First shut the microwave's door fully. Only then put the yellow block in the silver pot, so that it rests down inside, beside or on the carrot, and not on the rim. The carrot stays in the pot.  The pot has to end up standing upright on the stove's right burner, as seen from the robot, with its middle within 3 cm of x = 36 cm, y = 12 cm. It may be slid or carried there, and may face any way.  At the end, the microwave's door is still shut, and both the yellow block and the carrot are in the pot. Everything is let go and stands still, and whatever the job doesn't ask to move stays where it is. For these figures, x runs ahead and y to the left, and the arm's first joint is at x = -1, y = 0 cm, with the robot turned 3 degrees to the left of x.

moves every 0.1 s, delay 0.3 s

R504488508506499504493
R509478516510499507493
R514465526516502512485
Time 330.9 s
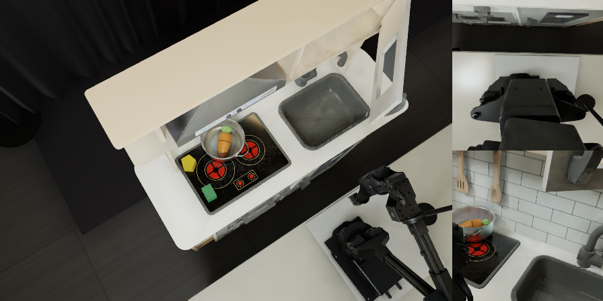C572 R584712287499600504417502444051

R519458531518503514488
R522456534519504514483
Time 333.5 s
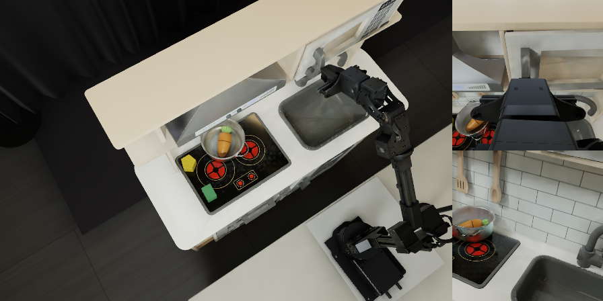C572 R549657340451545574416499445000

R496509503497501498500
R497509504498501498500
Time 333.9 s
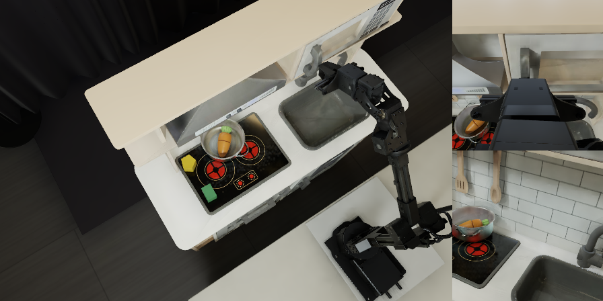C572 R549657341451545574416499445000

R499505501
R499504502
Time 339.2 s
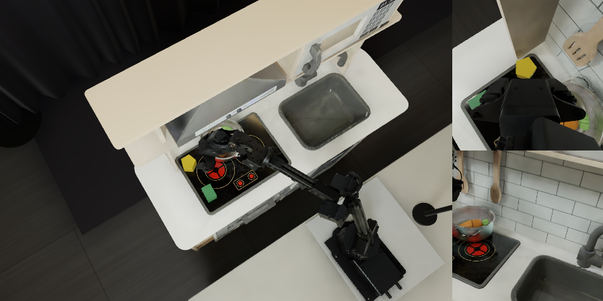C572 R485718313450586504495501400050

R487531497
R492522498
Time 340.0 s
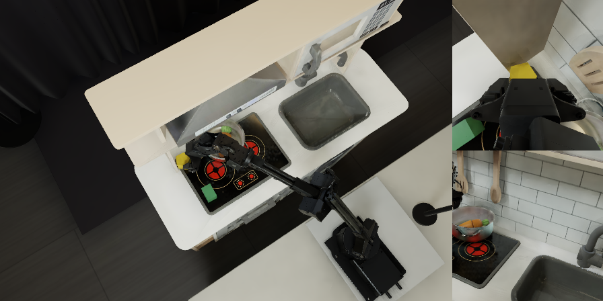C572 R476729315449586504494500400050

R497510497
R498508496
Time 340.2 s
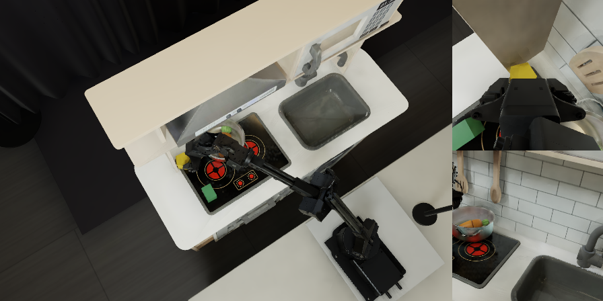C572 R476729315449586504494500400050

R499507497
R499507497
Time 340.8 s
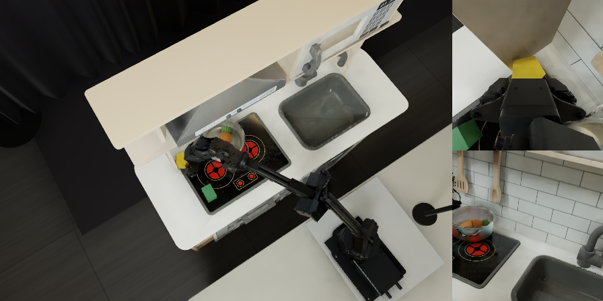C572 R475737313453588501495498400050

R500497501
hold
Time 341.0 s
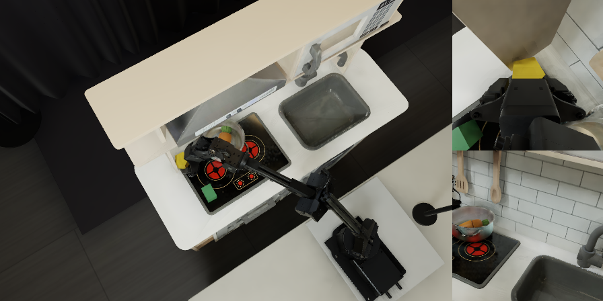C572 R475736314452588501495499400050

hold
R498499502
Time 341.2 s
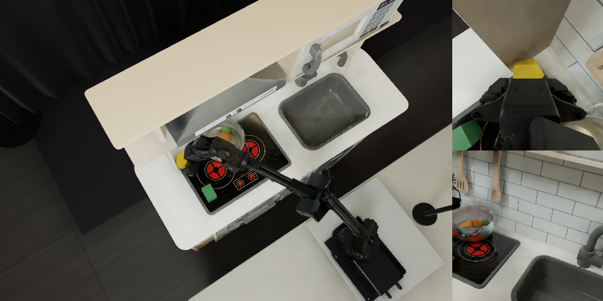C572 R475735314451587502495499400050

R497499503
R496501502
R496503501
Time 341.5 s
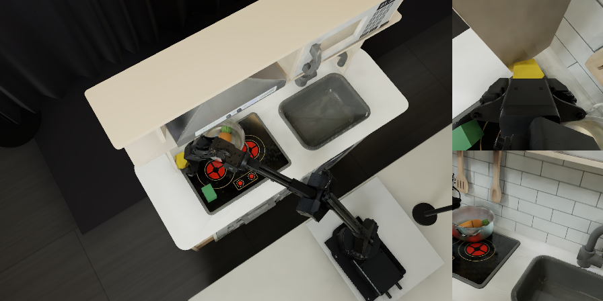C572 R475734314451587502495499400050

R497507500499500497500
R499506500
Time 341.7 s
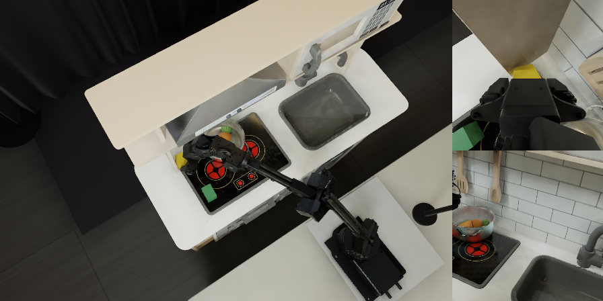C572 R474732314448585503495501400050

R500506499
R501505498
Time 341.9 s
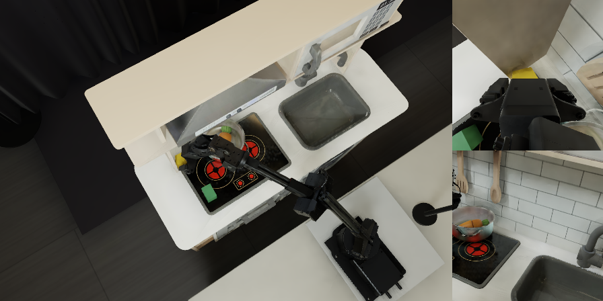C572 R473732315448585503494500400050

R501504498
R502504499
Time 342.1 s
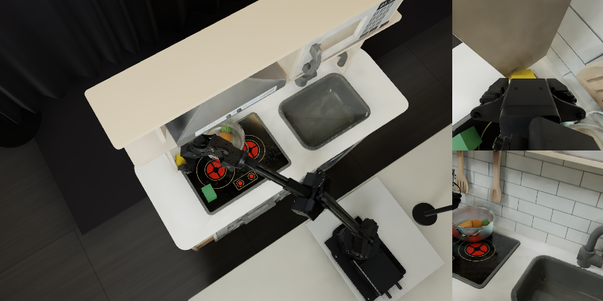C572 R472732315448585503494500400050

R502503499
R501503499
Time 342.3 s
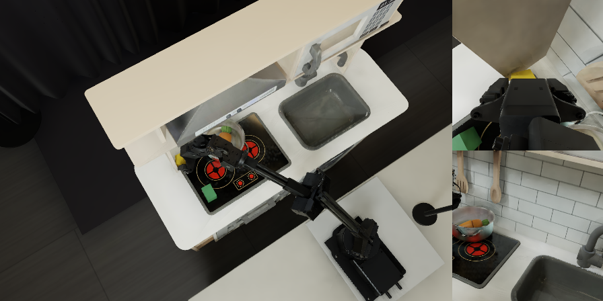C572 R472732315448585503494500400050

hold
hold
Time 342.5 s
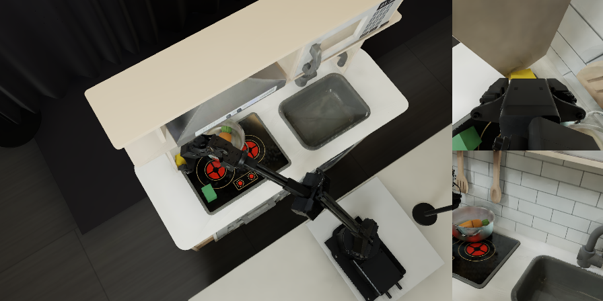C572 R472733315449586503494500400050

hold
hold
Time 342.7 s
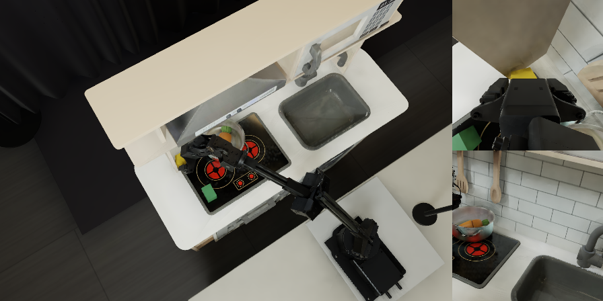C572 R472733315450586503494500400050

R500500500500500500460
R500500500500500500460
R500499500500500500463
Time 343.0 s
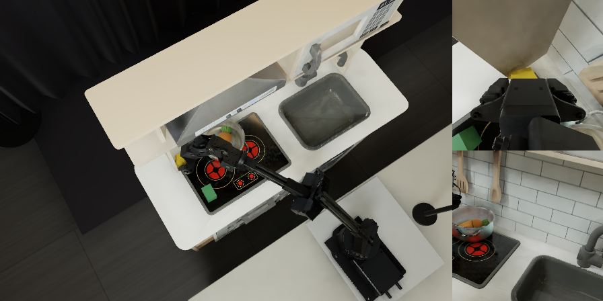C572 R472733315450586503494500400050

R500500500500500500463
R500499500500500500463
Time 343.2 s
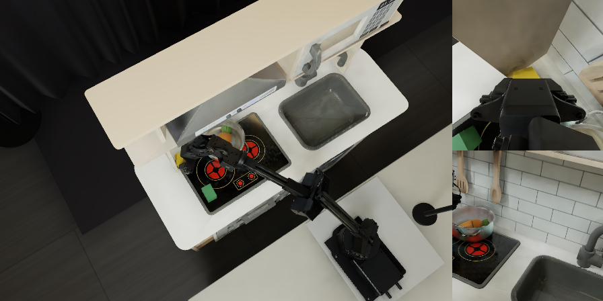C572 R472733315450586503494500400038

hold
R505486499500501500490
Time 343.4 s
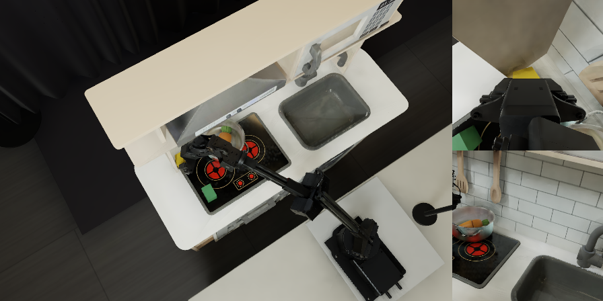C572 R472733315450587503494500400038

R509472499500503500490
R516460499500512502490
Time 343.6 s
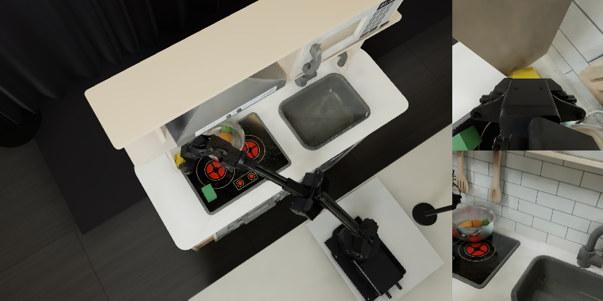C572 R472733315450587503494500400038

R520447499502521505490
R521455506503518506490
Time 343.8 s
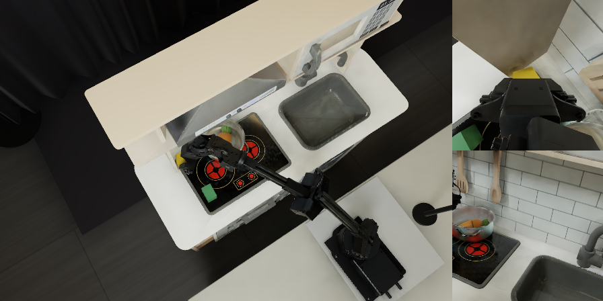C572 R474733314452588502493499400038

R518471513503513506490
R518488522502513504490
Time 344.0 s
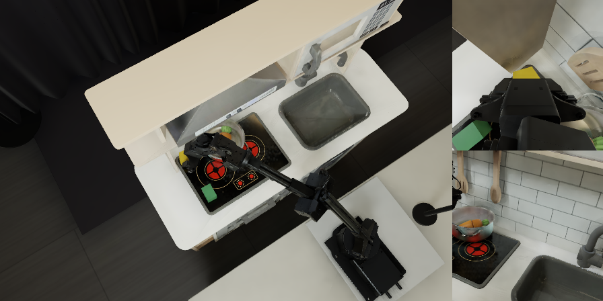C572 R477725315453588507481498402038

R521497528502514503490
R528500537502519504490
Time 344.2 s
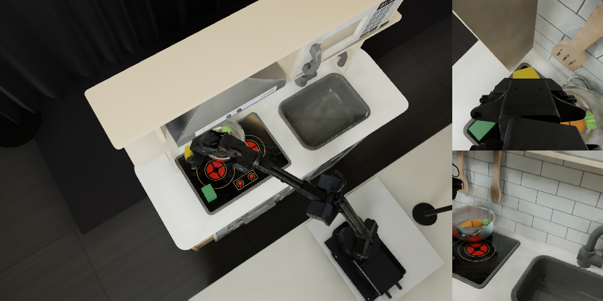C572 R481717315451586514471499404038

R534500541502521505490
R527499533503516504490
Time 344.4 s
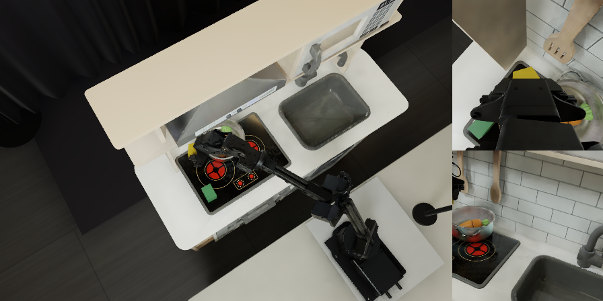C572 R483717317452586518464499407038

R520497523503511503490
R509497512502505503490
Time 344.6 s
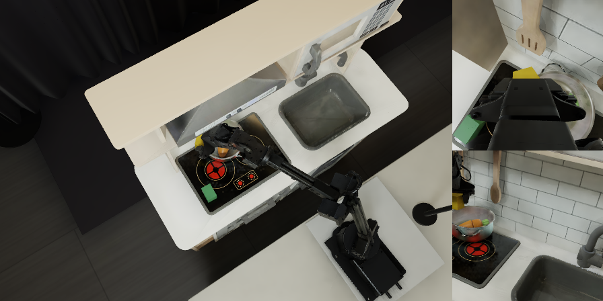C572 R488719323454585524452499412038

R504496506501502502490
R502496505
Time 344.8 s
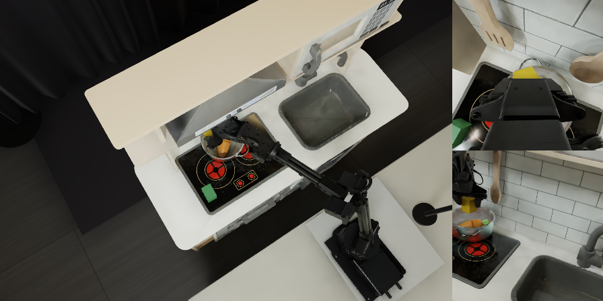C572 R493719329455584530443499418038

R502496505
R502497505
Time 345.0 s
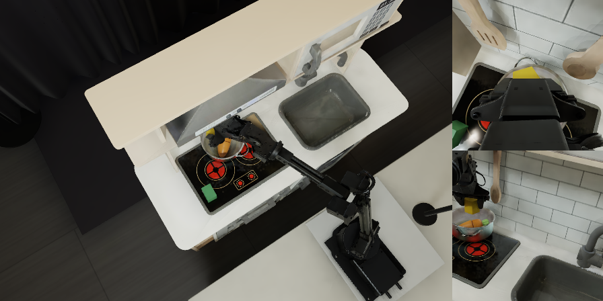C572 R494720330456584531442499419038

R503497505
R502497504
R501497503
R500498501
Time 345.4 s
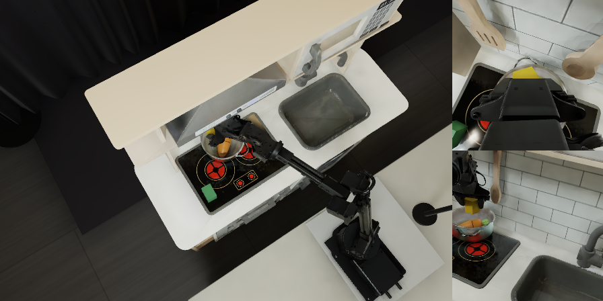C572 R494720330456584531441499419038

hold
hold
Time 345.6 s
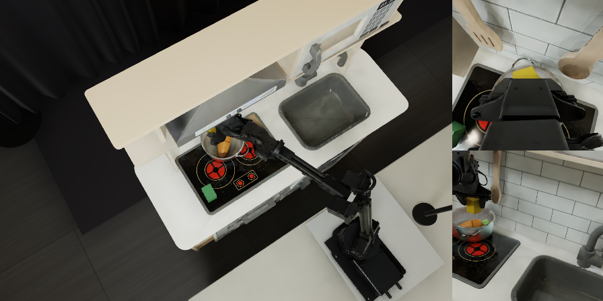C572 R495719331456584532441499419038

hold
hold
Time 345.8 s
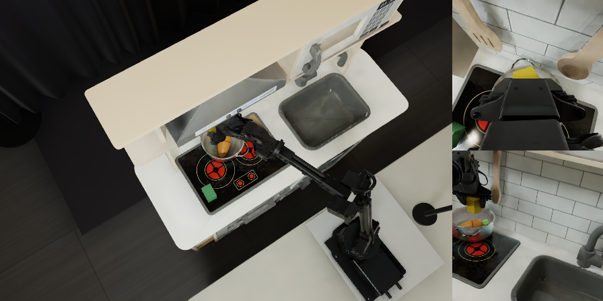C572 R495719331455583532441499420038

R497509501
R496517503
R497521503
R497522502
R499522500
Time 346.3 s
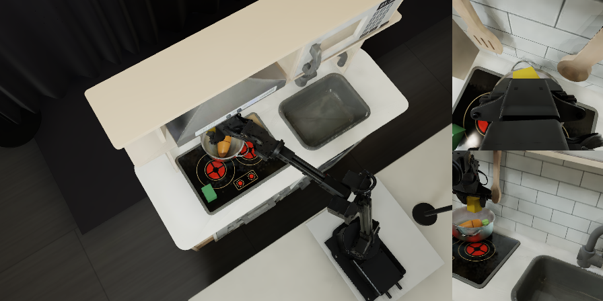C572 R494719331454582533441499419038

R501521499
R503519498
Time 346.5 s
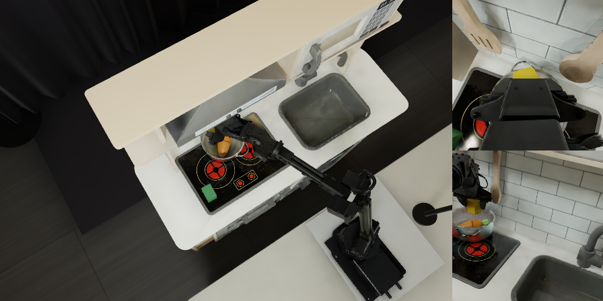C572 R493722332453582534441499419038

R505518497
R505516497
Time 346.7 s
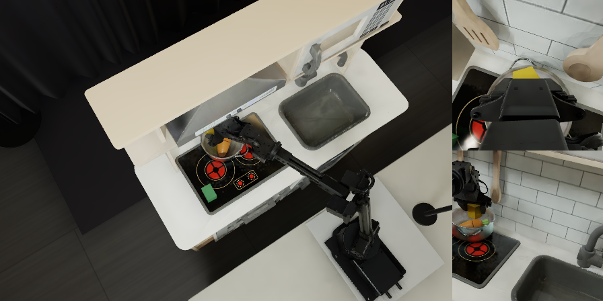C572 R493725332453582533441499420038

R504513497
R503506499
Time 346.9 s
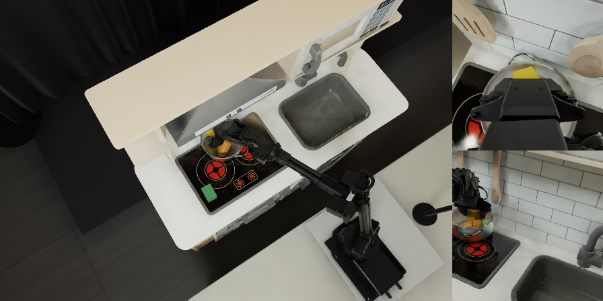C572 R493730332454582533441499420038

R502505499
R502505499
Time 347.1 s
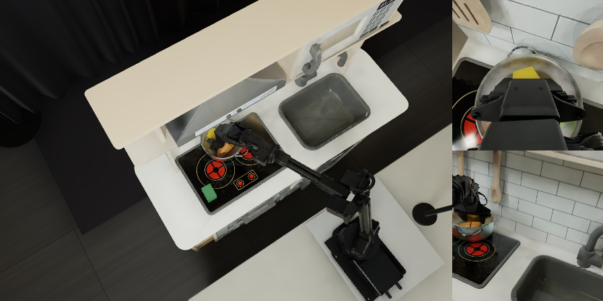C572 R494732331454582533440499420038

R502505499
R501505499
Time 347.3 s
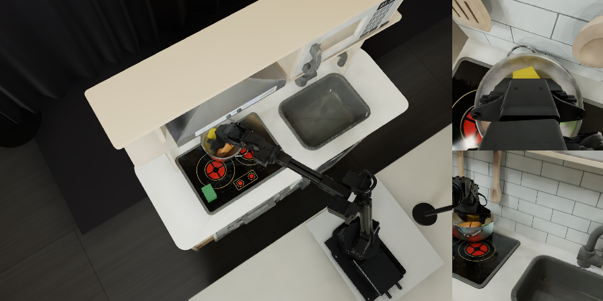C572 R494732331453582533440498420038

R501505500
R501504499
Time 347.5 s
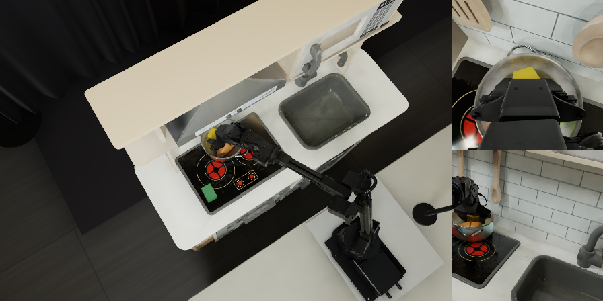C572 R494732331453582533440498420038

R501502499
hold
R500501500500500500514
R501500500500500500507
R504487497500500500505
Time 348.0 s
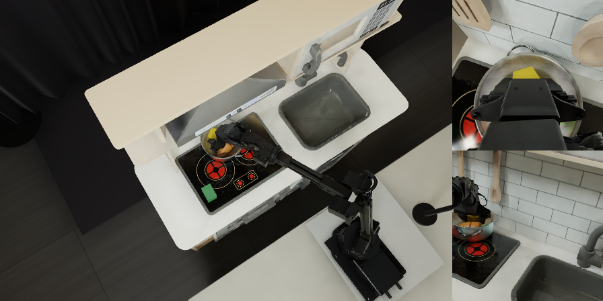C572 R494732331453582534440499420038

R507471494
R505467491499501499500
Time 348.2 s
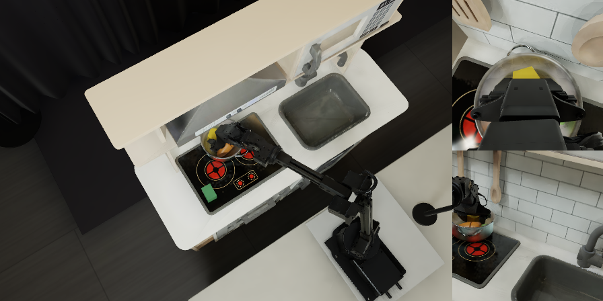C572 R494733331454582533440499420042

R500465488499501499500
R484480480495503495486
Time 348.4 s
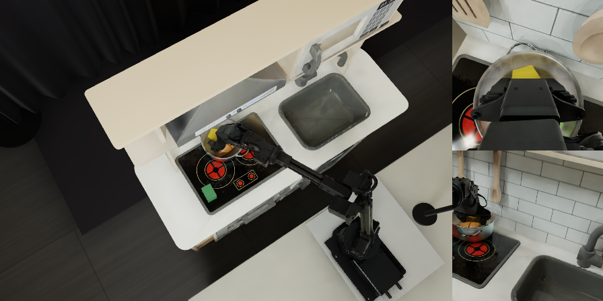C572 R496732330455583533440499420044

R470495471492505490486
R468504472493502491487
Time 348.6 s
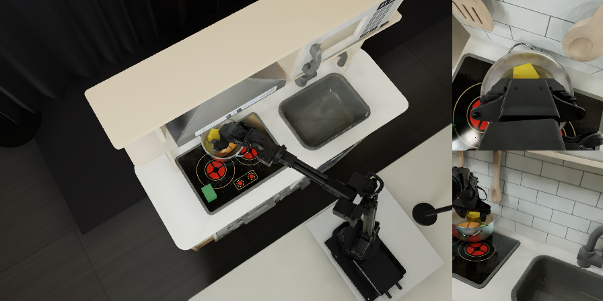C572 R498726330457584532439499421044

R474512477494500493494
R487507488496500496500
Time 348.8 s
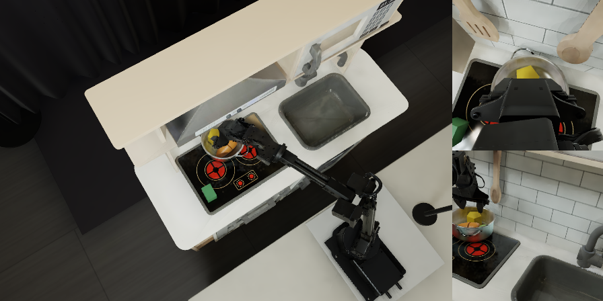C572 R496720327461587532434498425035

R494502495
R497501496
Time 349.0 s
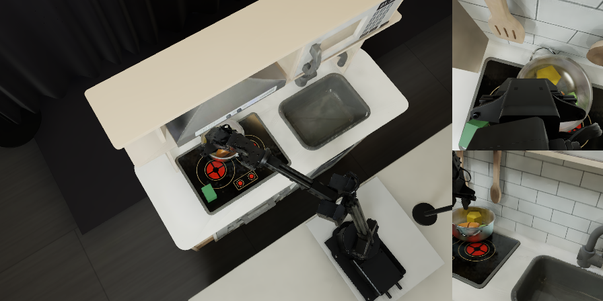C572 R490721322467590527433498425027

R498500496
R498499495
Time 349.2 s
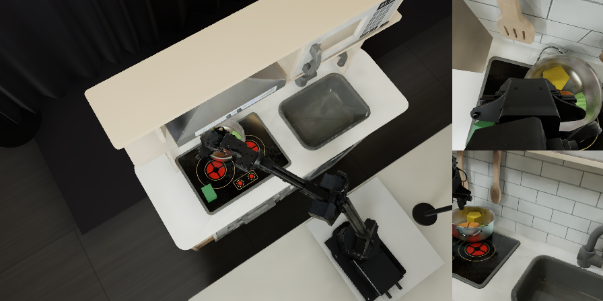C572 R488722321469592526433498426026

R498500495
R498500496
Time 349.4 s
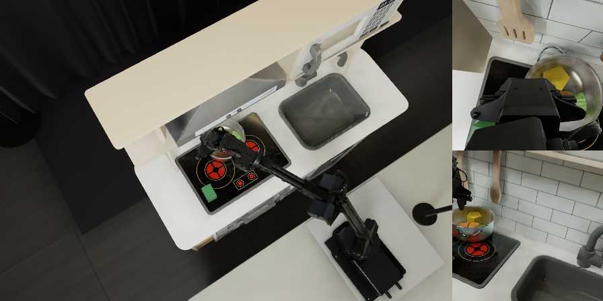C572 R488722321469592526433498426026

R499500498
hold
hold
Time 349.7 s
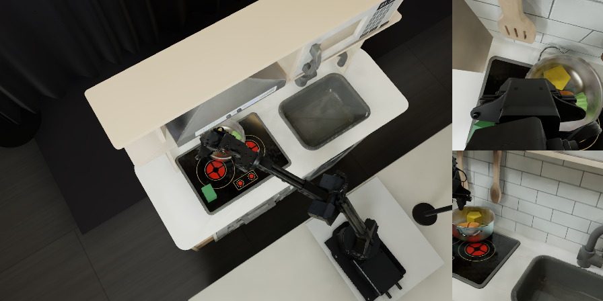C572 R488722320469592525433498426026

hold
R501506500
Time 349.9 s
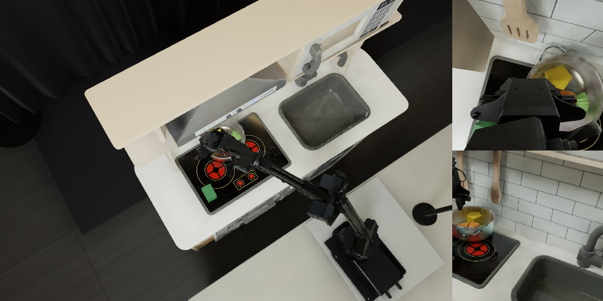C572 R488722320469592525433498426026

R501513500
R501516501
R500515502
R500510502
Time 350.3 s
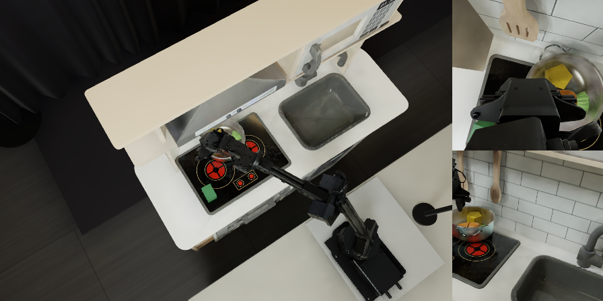C572 R488725320471592525433499425026

R500506502
R500502502
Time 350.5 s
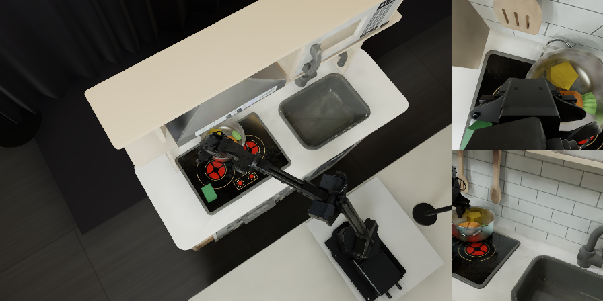C572 R488729319472593524434499425026

R500499502
R500497502
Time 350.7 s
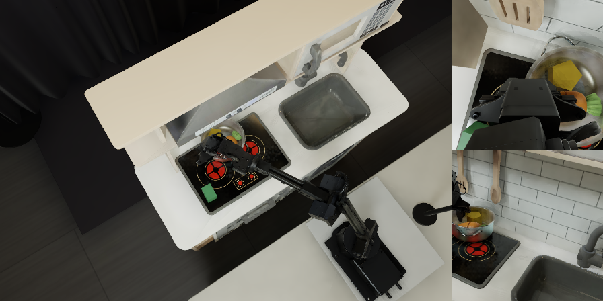C572 R488731319472593524434499425026

R499497502
R499498502
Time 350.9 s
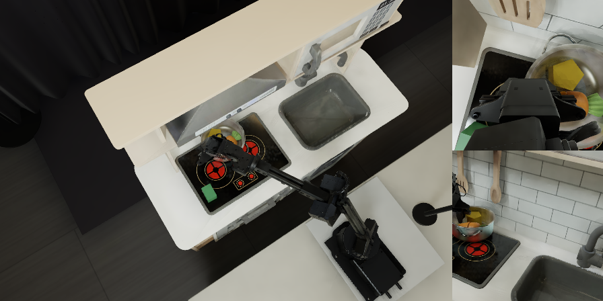C572 R488732319472593524434499425026

R500498502
R500499502
